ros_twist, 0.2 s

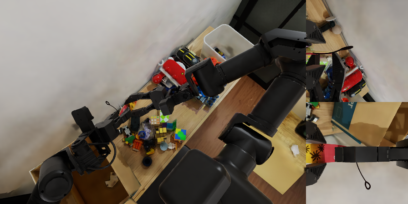R 410 -85 261, 57 67 -47, 78 -27 56, 41. L 403 -47 294, 26 -69 -68, -58 -67 46, 44. Camera 168 32 966, 25 -27 -93, -74 -67 0

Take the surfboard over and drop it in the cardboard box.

right_twist: {linear: {x: 0.000, y: 0.000, z: 0.000}, angular: {x: 0.01, y: 0.01, z: 0.01}}
right_gripper: {position: 0.020}
left_twist: {linear: {x: 0.000, y: 0.000, z: 0.002}, angular: {x: 0.00, y: 0.00, z: 0.00}}
left_gripper: {position: 0.045}
